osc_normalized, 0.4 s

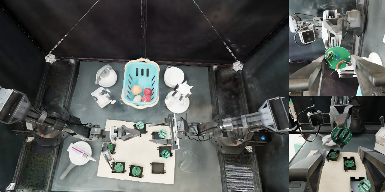R -42 -53 208, -11 99 -2, 99 11 -2, 53. L -46 7 212, 2 -100 -3, 0 3 -100, 43. Camera -149 -20 959, 34 1 -94, 4 -100 1

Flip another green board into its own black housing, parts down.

[-0.112, -0.262, -0.127, -0.225, 0.121, 0.084, -0.71, -0.052, -0.043, -0.061, 0.151, 0.130, -0.058, -0.01]
